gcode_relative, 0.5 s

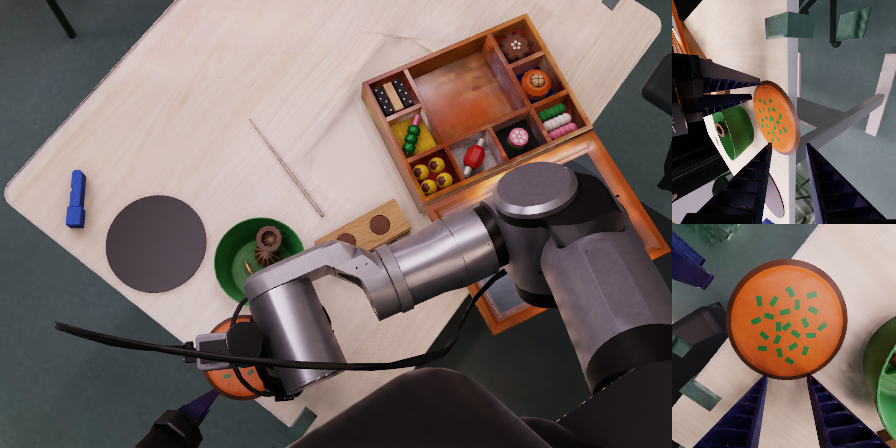R 282 -25 14, 8 15 -99, 89 -45 1, 41. L 273 88 34, 25 -70 -67, -22 63 -75, 36. Camera 136 -16 1105, 23 -14 -96, -54 -84 0

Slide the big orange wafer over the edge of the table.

T1 G91 G1 X5.2 Y9.7 Z-0.2 A0.0 B0.0 C0.0 S40.0
